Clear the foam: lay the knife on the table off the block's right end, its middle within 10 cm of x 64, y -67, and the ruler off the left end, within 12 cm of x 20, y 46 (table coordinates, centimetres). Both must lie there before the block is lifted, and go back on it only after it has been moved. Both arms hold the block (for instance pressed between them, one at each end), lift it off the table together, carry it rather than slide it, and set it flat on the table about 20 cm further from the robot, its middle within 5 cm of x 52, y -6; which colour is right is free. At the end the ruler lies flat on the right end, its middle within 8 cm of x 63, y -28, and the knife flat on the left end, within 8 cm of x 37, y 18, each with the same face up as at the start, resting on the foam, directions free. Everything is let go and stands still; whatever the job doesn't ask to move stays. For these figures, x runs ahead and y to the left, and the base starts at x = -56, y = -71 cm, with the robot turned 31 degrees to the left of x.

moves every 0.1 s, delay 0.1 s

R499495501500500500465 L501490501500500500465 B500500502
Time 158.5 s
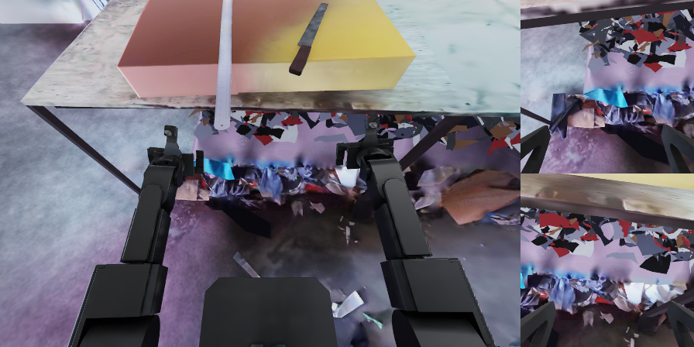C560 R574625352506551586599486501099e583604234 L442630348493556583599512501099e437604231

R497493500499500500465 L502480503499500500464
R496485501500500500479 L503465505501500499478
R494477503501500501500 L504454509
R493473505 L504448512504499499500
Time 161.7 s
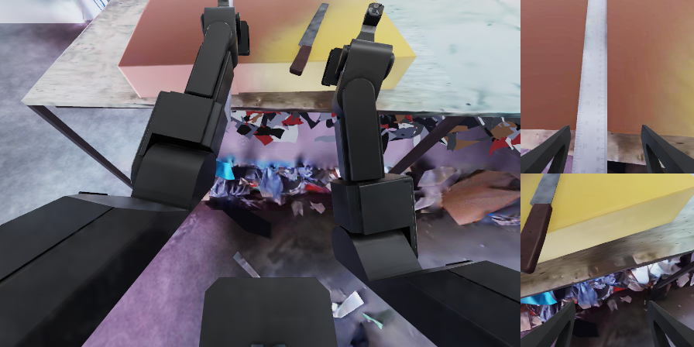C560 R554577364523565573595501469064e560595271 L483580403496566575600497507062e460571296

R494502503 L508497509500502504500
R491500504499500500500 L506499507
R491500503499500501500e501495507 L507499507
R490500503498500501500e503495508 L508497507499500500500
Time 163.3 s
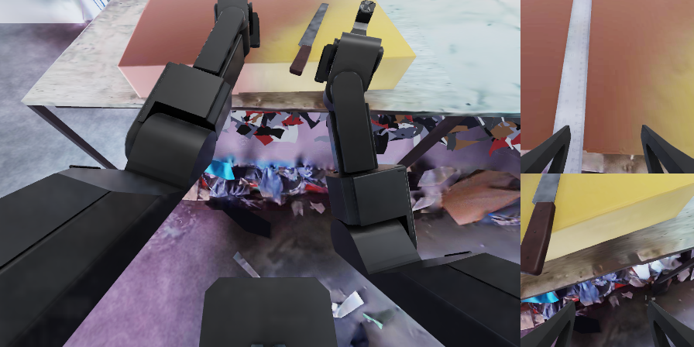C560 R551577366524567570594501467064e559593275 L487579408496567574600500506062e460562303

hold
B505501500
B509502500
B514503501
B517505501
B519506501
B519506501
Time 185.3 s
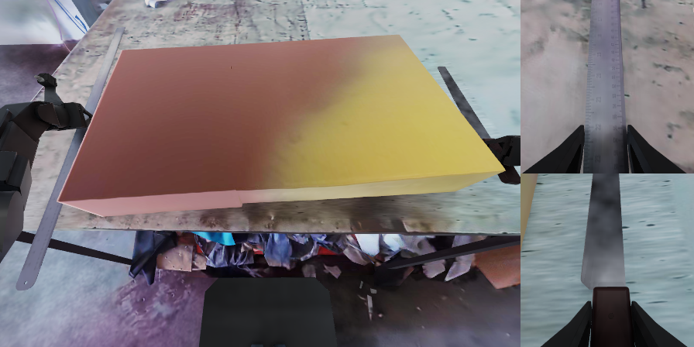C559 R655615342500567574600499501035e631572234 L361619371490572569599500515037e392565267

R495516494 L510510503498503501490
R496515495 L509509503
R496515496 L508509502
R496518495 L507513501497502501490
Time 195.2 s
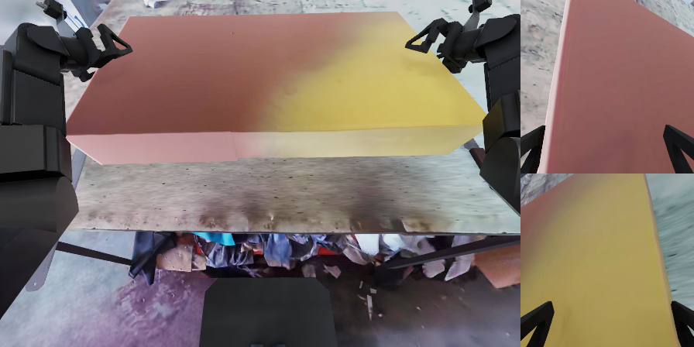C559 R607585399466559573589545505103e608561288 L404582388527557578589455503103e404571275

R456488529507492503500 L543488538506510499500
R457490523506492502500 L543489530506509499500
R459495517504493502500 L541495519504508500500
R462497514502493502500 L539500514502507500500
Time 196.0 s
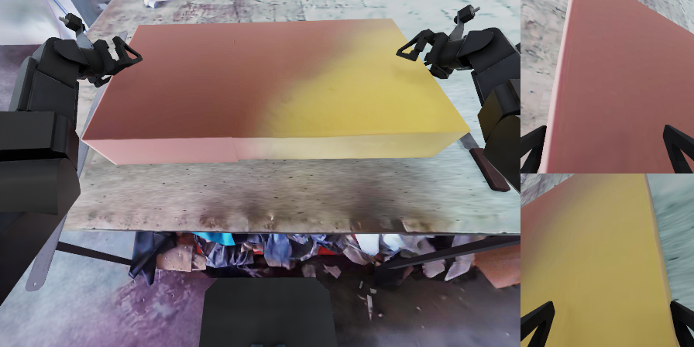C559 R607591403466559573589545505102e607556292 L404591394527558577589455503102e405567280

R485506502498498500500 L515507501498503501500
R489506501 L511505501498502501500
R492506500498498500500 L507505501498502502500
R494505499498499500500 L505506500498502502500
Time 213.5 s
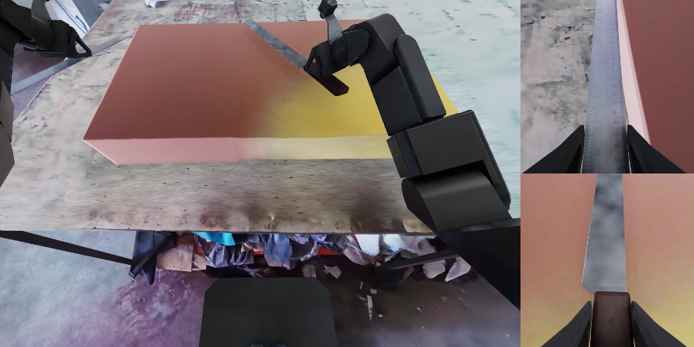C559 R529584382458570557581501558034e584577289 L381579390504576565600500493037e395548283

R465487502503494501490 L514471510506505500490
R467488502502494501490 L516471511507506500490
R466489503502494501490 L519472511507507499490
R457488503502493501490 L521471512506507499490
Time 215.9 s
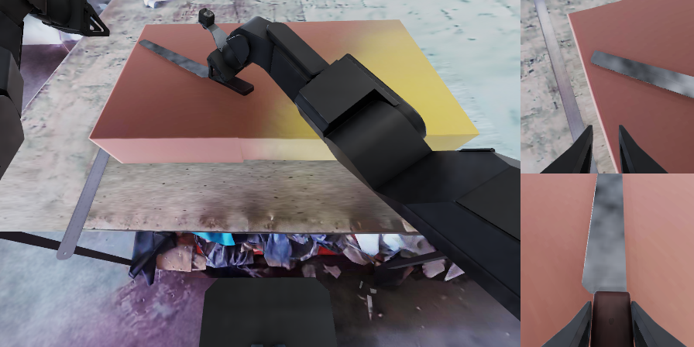C559 R467589382440570539555501583034e549559306 L399570396519575564596500471022e399543289

R497495501 L499495500
R496493500 L498494500
R496492500 L498493500
R495491500502499502490 L498493500
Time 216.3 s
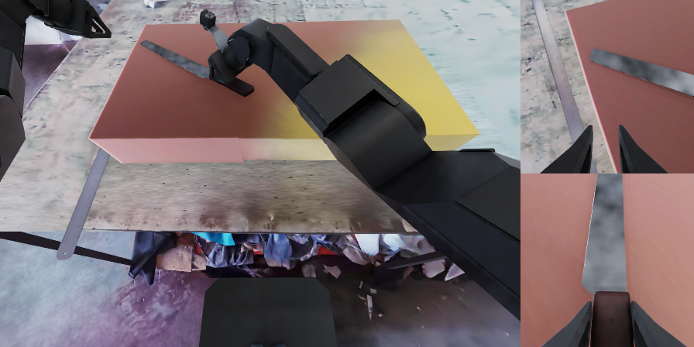C559 R468590382440570539556502583034e549559306 L399571396519575563596500471022e400544289

R495491500502499502490 L498493500
R497493500 L497494500
R497493500 L497495500
R497495500503499502490 L497495500
R497497500505499503490 L499496500
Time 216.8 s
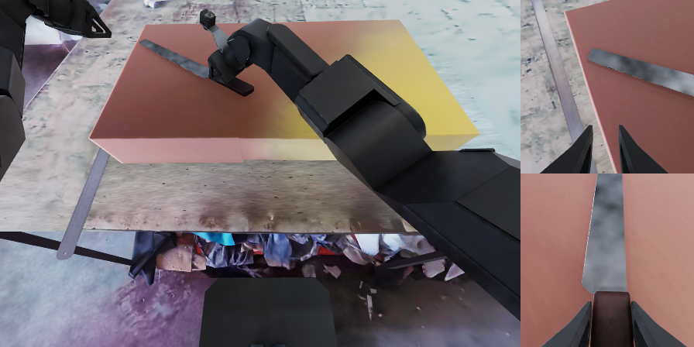C559 R467589383439568540555501583034e549559306 L399570396520575563596500471022e400544289

R499501499503500501531 L499497500
R502503498500500500531 L499498500
R502506498499500499524
R504508499499501499505
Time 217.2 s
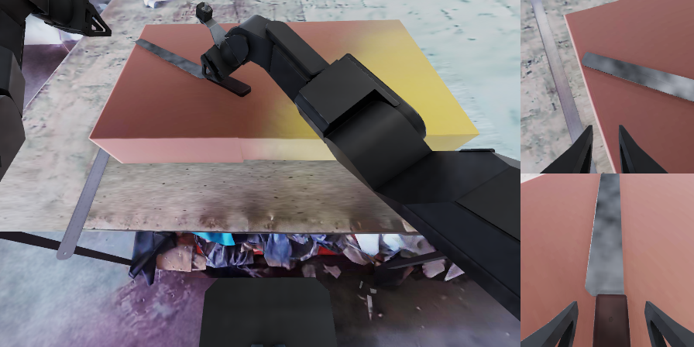C559 R465586383437565542555499584063e549559306 L400570396520574564595500470022e400544289

R504508499
R504508498
R502507498
R502497499
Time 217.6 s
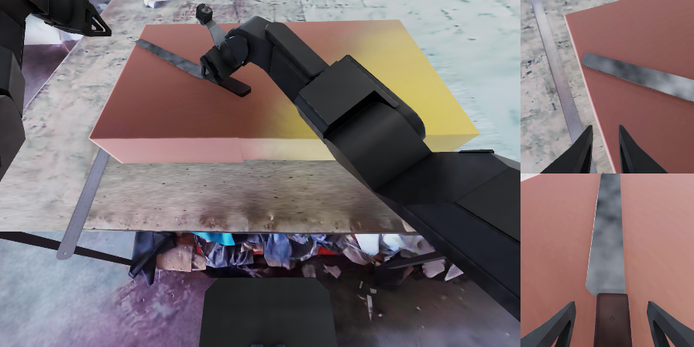C559 R465587382437566541555500584063e549560306 L400570396520574564595500470022e400544289

R502487500
R501469501
R501457503e507484508
R502465506502500502500e507485508
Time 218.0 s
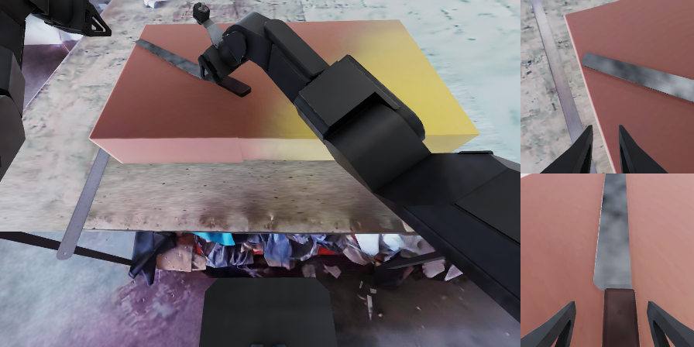C559 R464582380437567538555504584063e549559306 L400570396520574564595500470022e400544289

R506478509504500499500
R507495505
R506500503
R506500503
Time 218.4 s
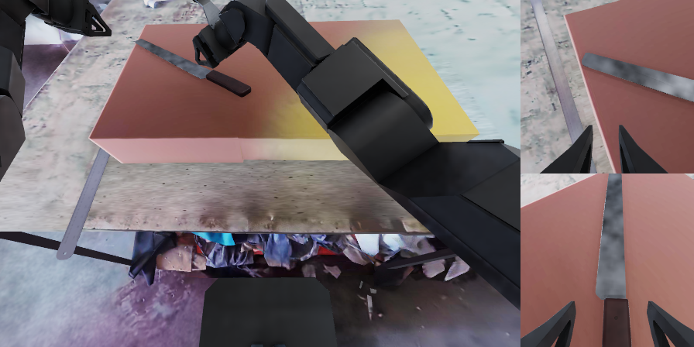C559 R464576382437566540554500584063e550556308 L400570396520574564595500470022e400544289

R506500503
R505499503
R503499502
R501499500
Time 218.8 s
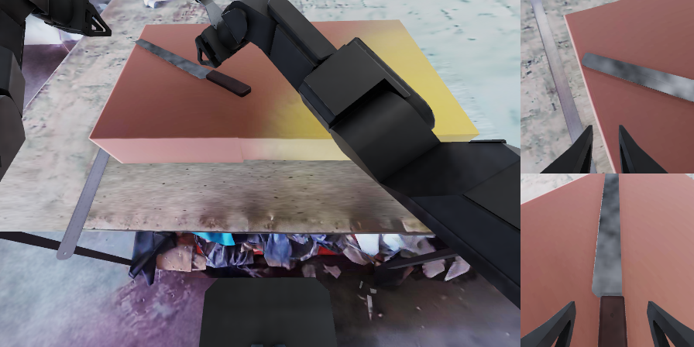C559 R466576382438567541555500584063e551556308 L400570396520574564595500470022e400544289

R500499500
R505497498501501501500 L499500493501501502527
R511496496 L498501485503502504527
R517495494501503501500 L494503472506502508515
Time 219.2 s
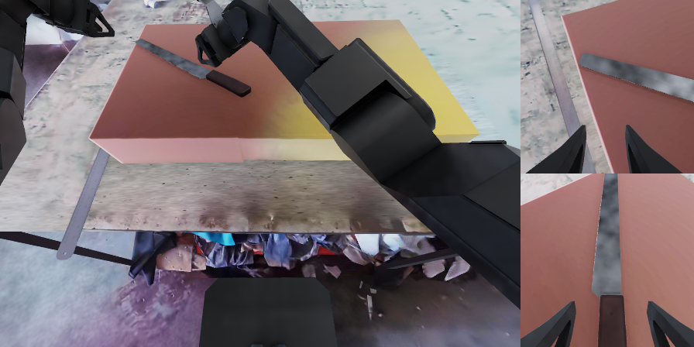C559 R467575381438566542555499584063e553558307 L402571394520574564595503468048e398547286

R521493494501504501500 L488501464508502510500
R518490491502503502500 L490495464509503510500
R519490491502503502500 L493491466509503510500
R520491490502503502500e523509493 L495490466510504510500
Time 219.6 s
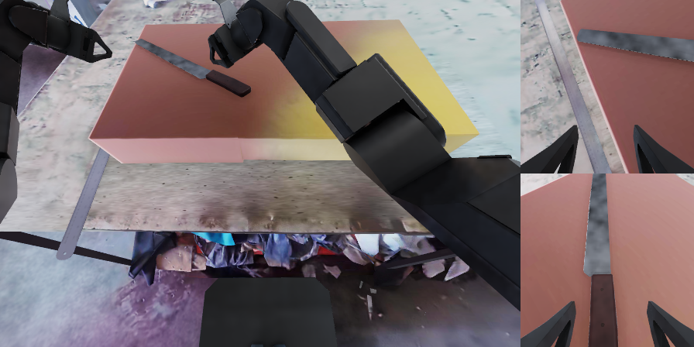C559 R476574379440566546560498580063e560563305 L399574381513571569592517465049e391558272

R523492491501504502500e525509493 L493495462509504511500
R516496494 L492495475505502507500
R511499491501502501500 L493493476506502507500
R514499489501504502500 L493492472509502509500
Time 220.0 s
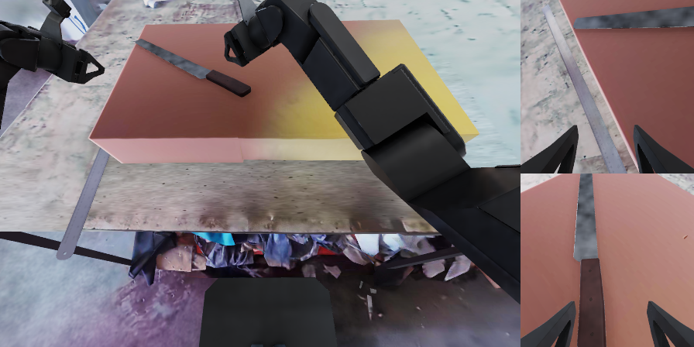C559 R484571377442565550564498577063e567566302 L399574370511565575588528463049e385562258

R522499488502504502500 L489499459508502512500
R518499494501503501500 L492499473504501508500
R517497495502504501500 L495492476506502508500
R517496492502504502500 L494490472509503509500
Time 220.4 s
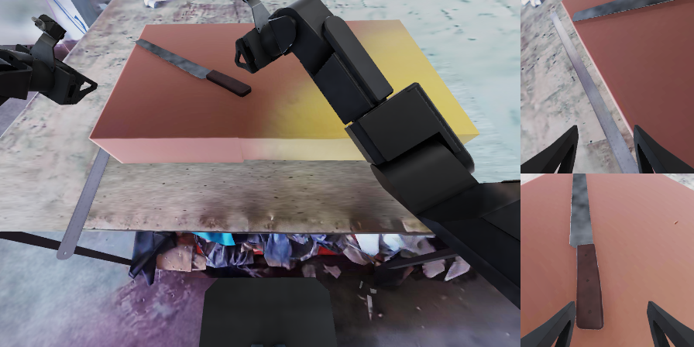C559 R491572374445563554568497573063e572571298 L398575359506560580583541463049e381563244

R524499489501504502500 L490499459507503512500
R519501495501504501500 L492498474504501508500
R516498495502504501500 L497493477505502507500
R516497491502504502500 L495491473509503509500
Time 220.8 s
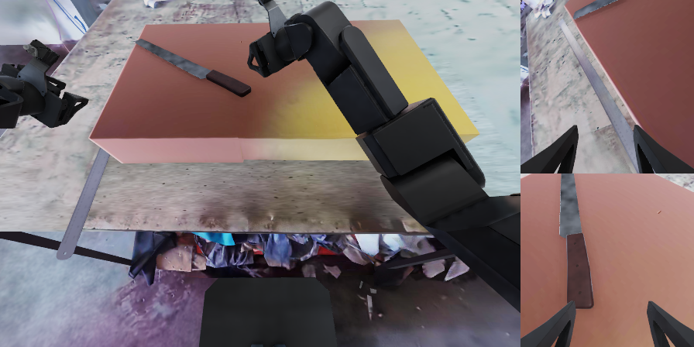C559 R498572372447562558572497569063e578574294 L396576348503554584577552463049e378562231

R525499490501505502500 L492499460507503512500
R519501495500504501500 L495499474503502508500e498497471
R516498495501503501500 L497494477505503507500e500498473
R518496492502504501500 L494491474510502509500
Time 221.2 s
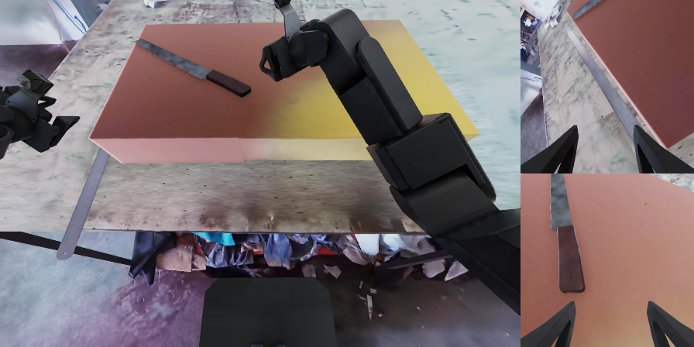C559 R505572369449560561576498565063e582578290 L394576337501547588568564465049e376559217

R527500490502506501500 L496505461507503510500
R518501494501504501500 L500502476504502506500
R515499494501503501500 L498497478505501505500
R518496492502504502500 L498497472508503508500
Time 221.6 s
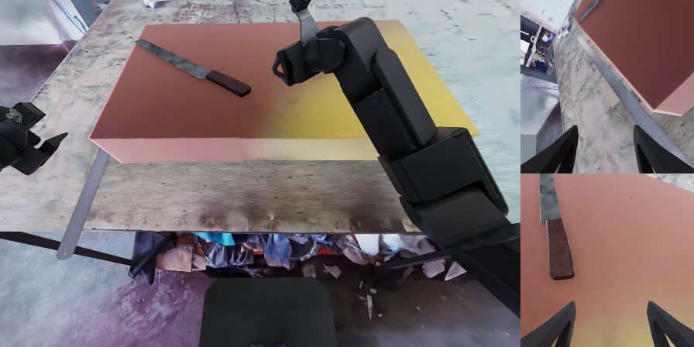C559 R513572366452559565579497561063e587580285 L393577326499541591558575467049e378558204

R527499490502506501500 L496508461507502509500
R528502490501506501500 L497510461506502507500
R525499491501505502500 L496506463506502506500
R524498491502505501500 L495505463506501508500
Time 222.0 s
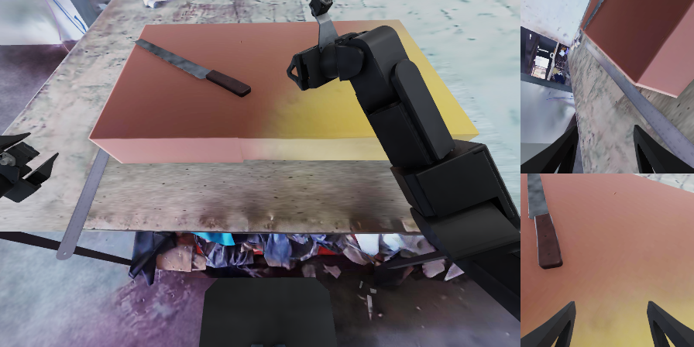C559 R523572363456557570584497555063e592583280 L392582311500533594546584471049e383558190

R516499494501503501500 L496503476504499504500
R516499493501503501500 L497505476503500503500
R520498492501505502500 L496502473506502507500
R527500490502506501500 L493512462505500507500
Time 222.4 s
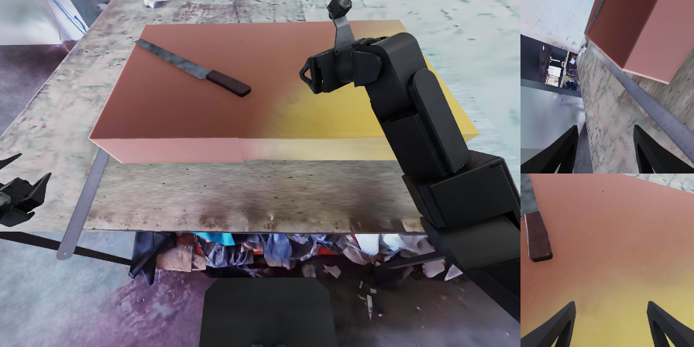C559 R530572361460556573587498550063e596584275 L391584301501526597538589476049e388558179

R518500494501504500500 L495510474503499503500
R516499494501503501500 L492508476503499504500
R519497494502504502500 L492506472506501508500
R527500491501506501500 L488517462504499507500
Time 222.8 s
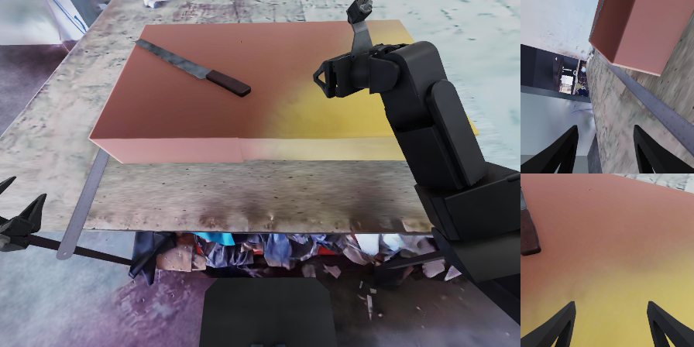C559 R538572358463554576589497545063e600585270 L392586292504518598529594482049e395558170

R518501493500504501500 L488517472500497503500
R515498493501503501500 L488514475501498504500
R520498492502504501500 L491510471505501508500
R527500491502506501500 L487519461503499507500
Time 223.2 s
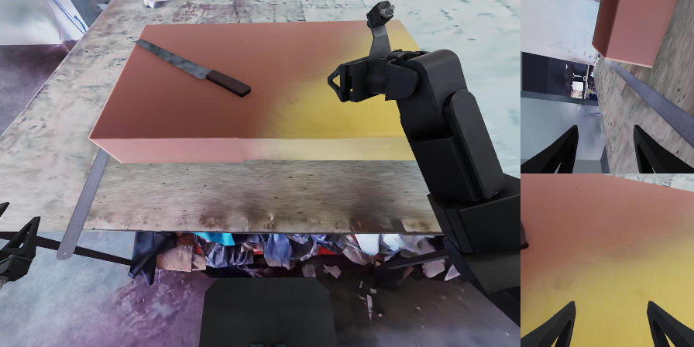C559 R545572356467552579592497540063e603586265 L392590281506512599521597487049e402558163

R519501494500504501500e504504486 L487519471500497504500
R515499494501503501500 L488517474501497505500
R519498493502505502500 L492514472505501508500
R524501489501506502500 L489524463504499507500
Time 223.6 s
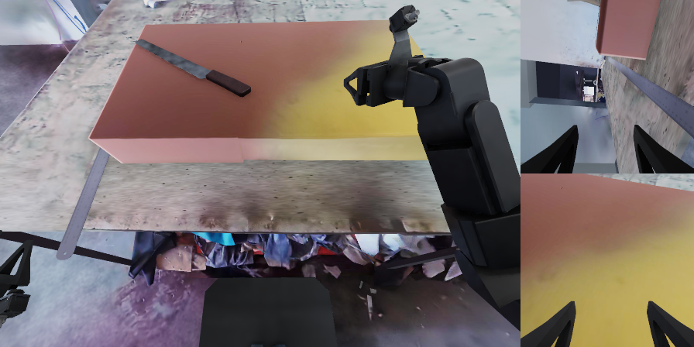C559 R553572353471551581594498535063e607587259 L390595271508506599513599493049e409559158

R518501493501504500500 L489521474500497504500
R520498493502504500500 L491526482500498503500
R526498491502505502500 L496529485503501506500
R527501490501506501500 L493533487501498503500
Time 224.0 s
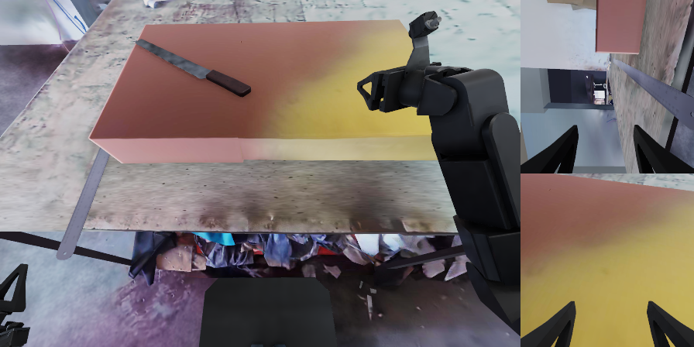C559 R561573350475549584596499529063e610587253 L387602261509503600503600497049e414562156

R527501491501506500500 L498537496500498500500
R523498491502505501500 L502533502501500501500
R525500490501505501500 L502534504
R515500494500503501500 L503524502500499499500
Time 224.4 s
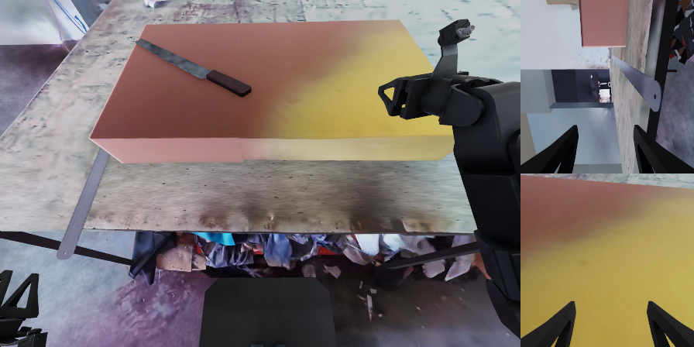C559 R572573347482548586598499522063e613587246 L385613260508501600501600499049e416569160

R511499495500503501500 L503520502
R511498496501503501500 L504518504501501501500
R513500495501503501500 L505519505
R512500495 L504518504
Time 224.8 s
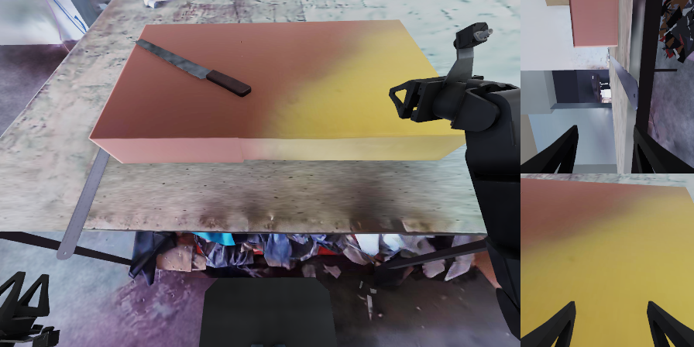C559 R576573345484547587598500518063e615587243 L385618261508500600500600500049e417573163

R510500496500502501500 L505516502
R509499497 L505514503
R507499497501502501500 L506513504
R508499497 L506513504501501500500
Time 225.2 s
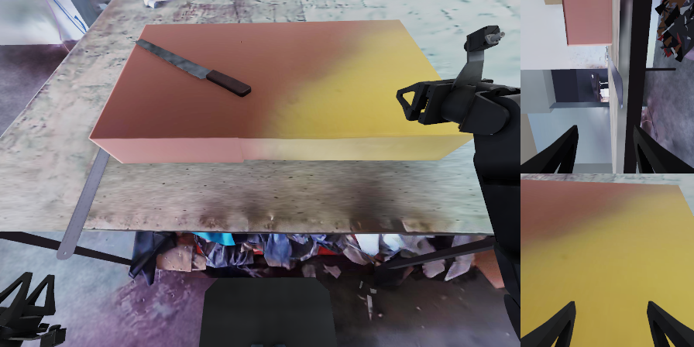C559 R579573344486547587599500516063e616586240 L384621260508501600500600499049e417576165

R507500497 L506513504
R505500498 L505511504
R503500499 L507507503
L507505503
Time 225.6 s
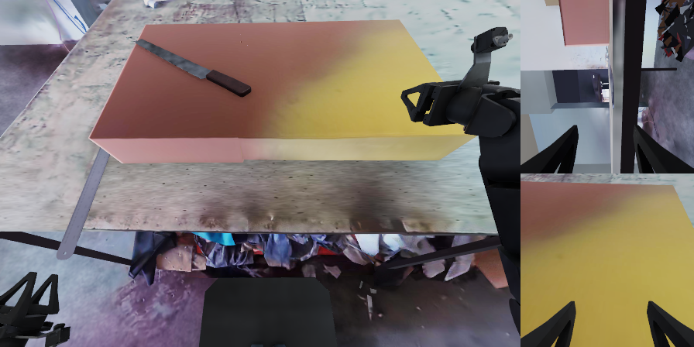C559 R580573344486546588599500515063e617586239 L384623261508500600499600500049e417577166

L507505503
L507505504
L507505504
L505503503
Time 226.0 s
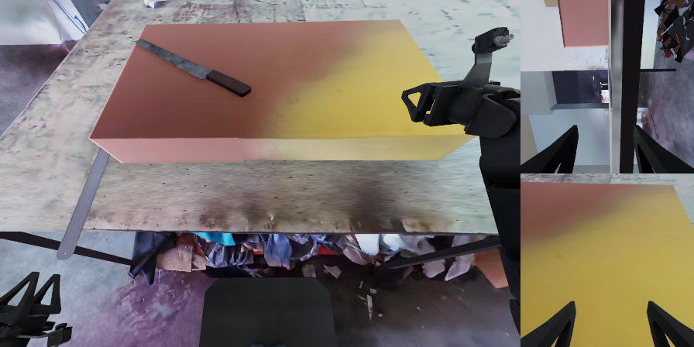C559 R580573344486546588599501515063e617586239 L386624261508500600499600500049e418577166

L502501501
hold
hold
L502501510
L503500519
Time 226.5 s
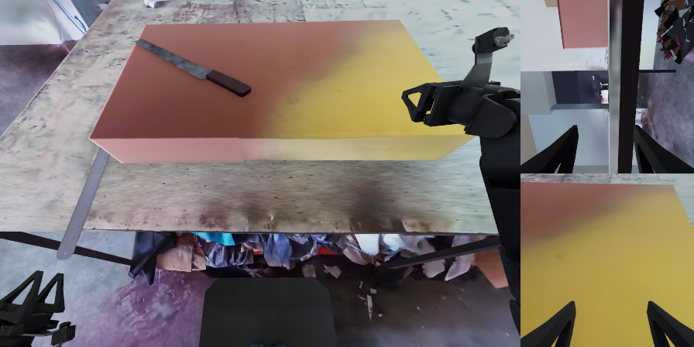C559 R581573344486546588599501515063e617586239 L386625262508501600499600500049e418579168

L504498525
L504496523
L503494520
L502493513
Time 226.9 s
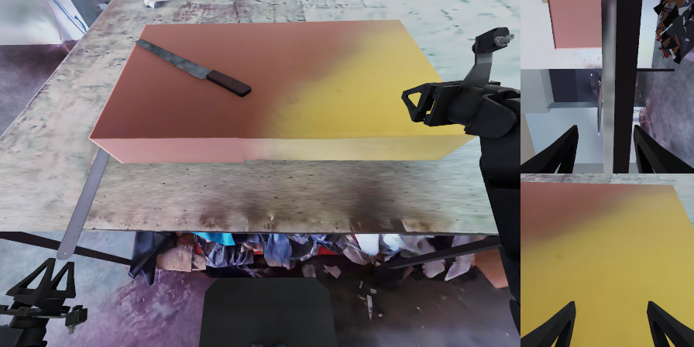C559 R581573344486546588599501515063e617586239 L387627269506501600501600499049e418581171

L502492511
L501494512
L502493514
L501492513
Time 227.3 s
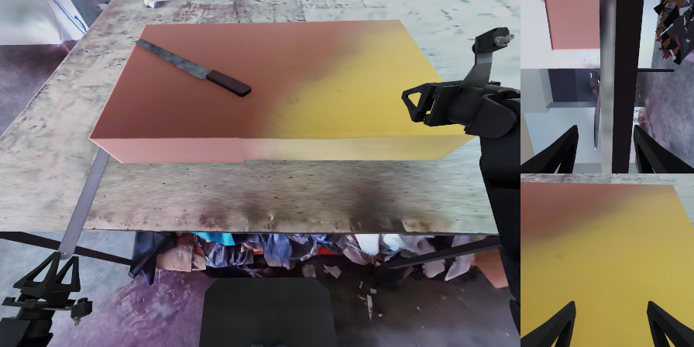C559 R581573344486546588599501515063e617586238 L388627272506501600501600499049e418582172

L500492512
L500492512
L500491512
L499491509501502502460
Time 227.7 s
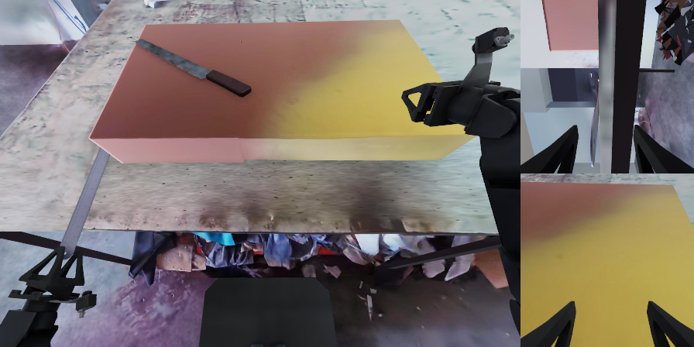C559 R581573344486546588599501515063e617586239 L389627275506501600502600499049e418583174

L499491506501502502460
L498491505501502502465
L498493504500502501486
L497498502
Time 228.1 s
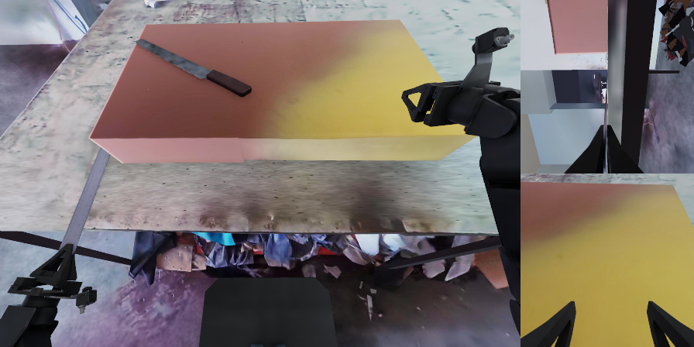C559 R581573344486546588599501515063e617586238 L389625276507499600500600501002e417584174

L497498502
L497498501
L497498501
L497498501
L497498501
L497498501
L497498501
L497498501
L497498501
L497498501
L497497501499501497498
L496495500500501493498
L496493499500501487498
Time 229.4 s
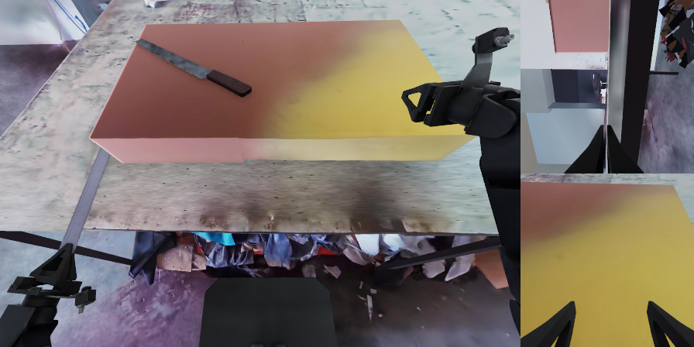C559 R581573344486546588599501515063e617586238 L389625276507498600506600501002e417583174

L496491497499501483498
L496490496500502483498
L496490492500502483498
L496491492500501483498
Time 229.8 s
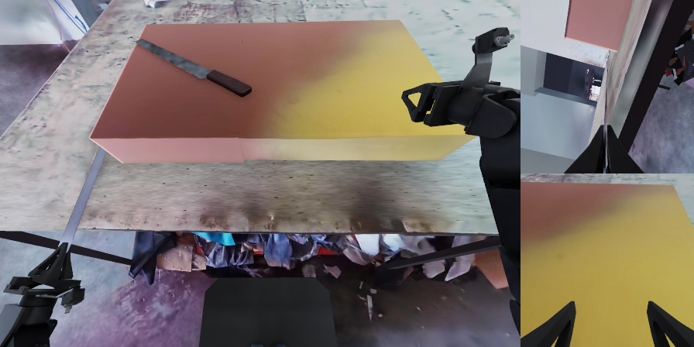C559 R581573344486546588599501515063e617586238 L388623276506494600534594503002e416582173

L496490492500502483498
L495491492500502483498
L494491492500502484498
L494491491500501484498
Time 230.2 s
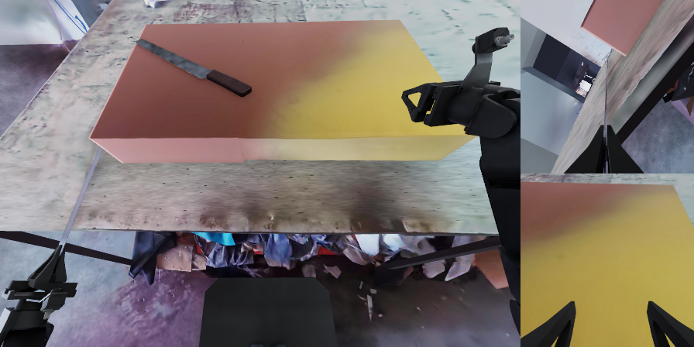C559 R581573344486546588599501515063e617586238 L387622275504491600560580505002e414580172

L493491490500501483498
L492491490500501483498
L491493489499501484498
L489493488499501484498
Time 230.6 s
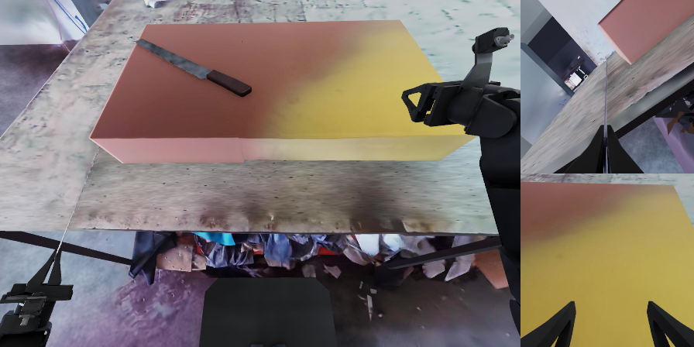C559 R581573344486546588599501515063e617586238 L387621273502488599580559506002e413578170

L488493487499500484498
L487493488500500484498
L486492488500500484498
L484493488499500484498
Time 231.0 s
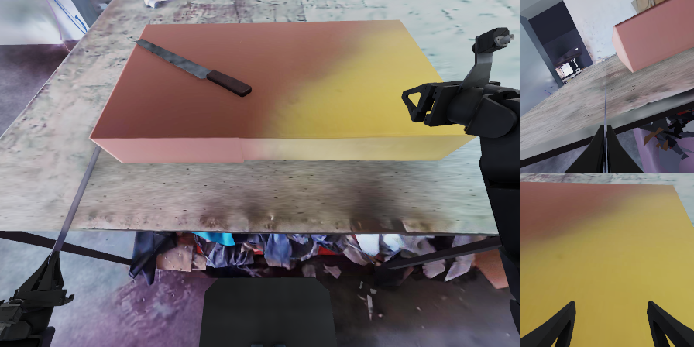C559 R581573344486546588599501515063e617586238 L387620271499485599594533506002e412576169

L484493487499500484498
L483493488499500485498
L483493489500499485498
L483494489500499485498
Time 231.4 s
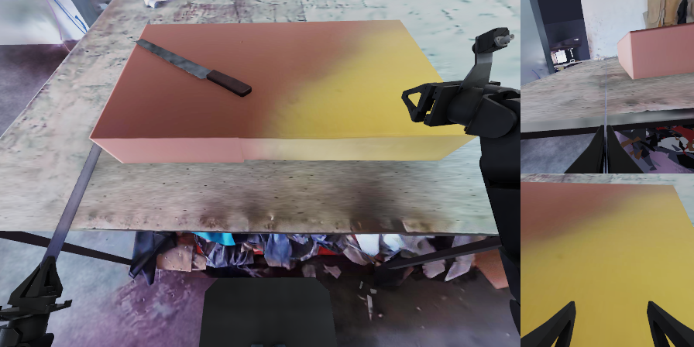C559 R581573344486546588599501515063e617586238 L385620268495485599600505505002e411574168

L483494488500499484498
L483495487499499484498
L483496487499500485498
L483496488499500484498
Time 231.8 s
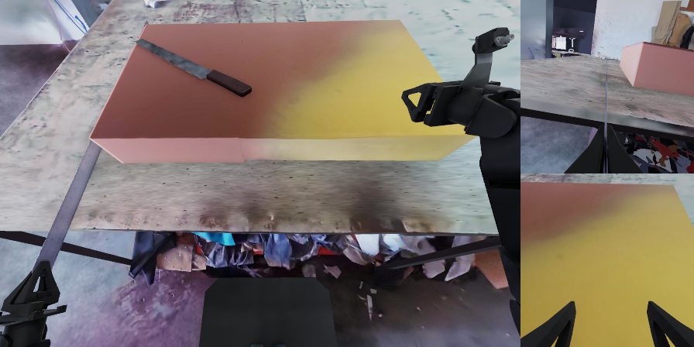C559 R581573344486546588599501515063e617586238 L383620265491485598597477505002e409573168

L484496489499500484498
L487497489499500484498
L488499489500500483498
L490500490500501483498
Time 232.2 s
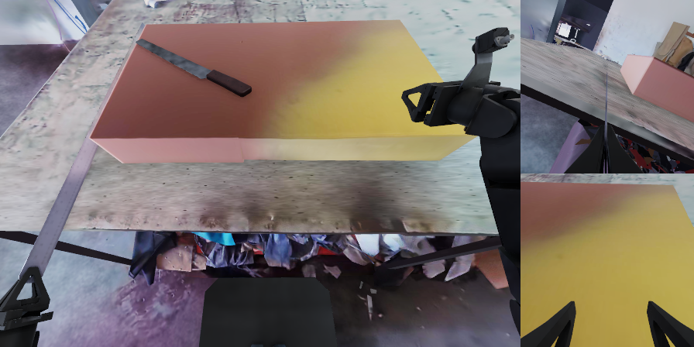C559 R581573344486546588599501515063e617586238 L379620262486486598587451505002e407571168

L490500491499501483498
L491500491499501483498
L492500491499501483498
L493501491499501483498
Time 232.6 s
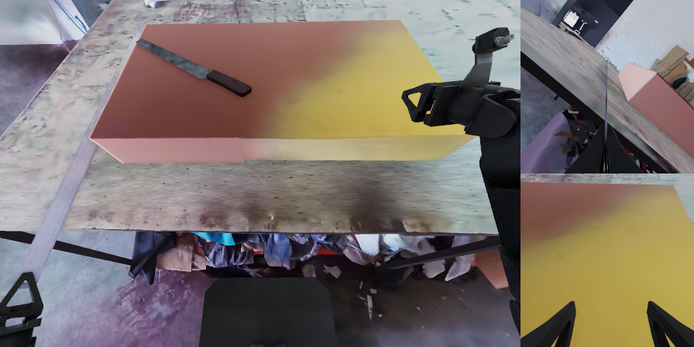C559 R581573344486546588599501515063e617586238 L377621260482488598569428504002e403569170

L493501491499502483498
L493502491499502483498
L494502492499502483498
L496500495498502491540
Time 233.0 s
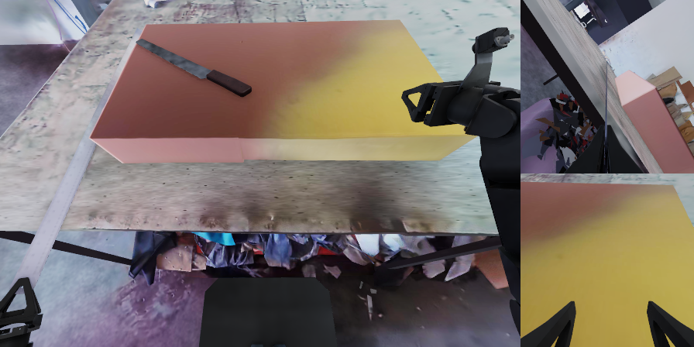C559 R581573344486546588599501515063e617586238 L375622258479492597546411502002e399566173

L498498497498503500540
L497495497499502502540
L496495498499501501523
L495496498499501501510
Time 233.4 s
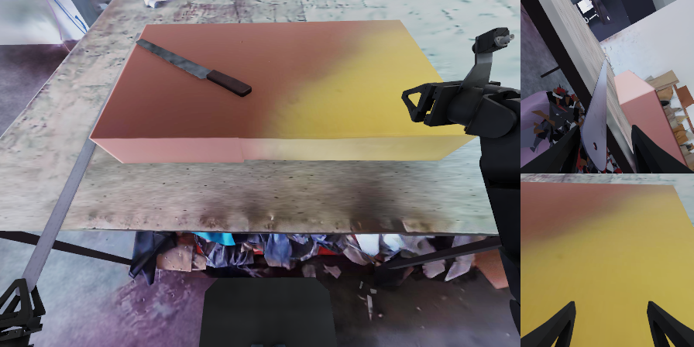C559 R581573344486546588599501515063e617586238 L376623257480493598544410502052e397565174

L496495498
L497497498
L498498498
L499498499
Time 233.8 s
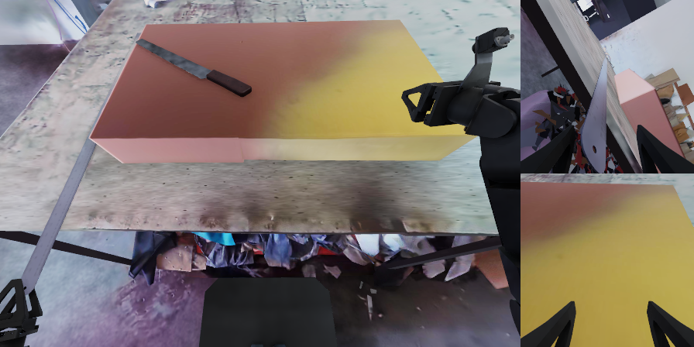C559 R581573344486546588599501515063e617586238 L375622257481494598545411503054e396564174

L499498500
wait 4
L500500490500500501500
L501500480500500503500
L500505469499499504500
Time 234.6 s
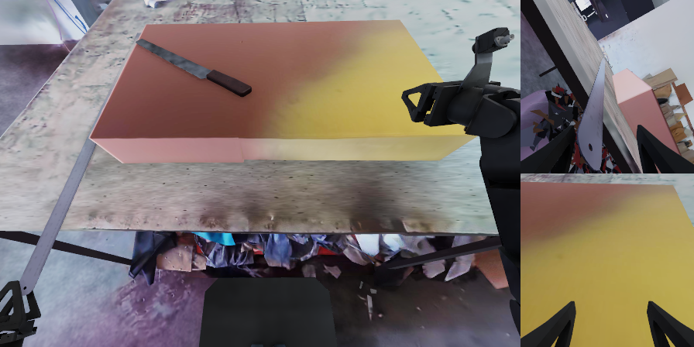C559 R581573344486546588599501515063e617586238 L377622255485493599547412501054e397563173

L494503464500496504500
L496497471499496508500
L496487479499496512500
L494469490501496516500
